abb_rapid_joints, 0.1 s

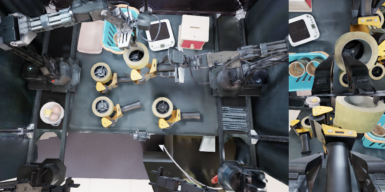R joints 4 -24 45 -22 11 21, -15 -72 220, 1 84 -55, 100 2 5, 44. L joints 16 -2 -1 -12 68 18, 78 40 276, -7 -44 -90, -100 4 6, 18. Camera -280 -4 959, 18 0 -98, 3 -100 0
T_ROB_R: MoveAbsJ [3.5,-23.9,45.3,-22.0,11.3,21.1], vmax, fine, tool0;
T_ROB_R: g_MoveTo 43.9;
T_ROB_L: MoveAbsJ [15.6,-1.6,-1.3,-11.5,68.5,17.9], vmax, fine, tool0;
T_ROB_L: g_MoveTo 17.7;

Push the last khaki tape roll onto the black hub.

T_ROB_R: MoveAbsJ [3.1,-23.9,45.2,-21.8,11.1,20.5], vmax, fine, tool0;
T_ROB_R: g_MoveTo 33.8;
T_ROB_L: MoveAbsJ [15.3,-1.3,-1.1,-11.1,68.2,17.3], vmax, fine, tool0;
T_ROB_L: g_MoveTo 0.0;
